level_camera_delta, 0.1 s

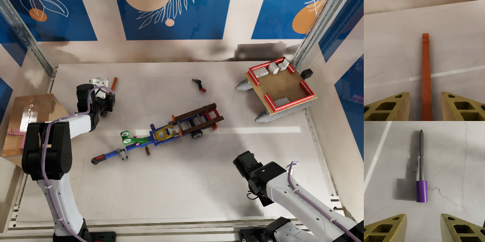R 301 853 202, 45 87 17, 35 -1 -93, 31. L -311 863 595, 10 54 83, 99 2 -13, 28. Camera 905, 0 88 48, 100 0 0

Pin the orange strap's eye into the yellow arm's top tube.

R500500500500500500499 L500503497499500500499
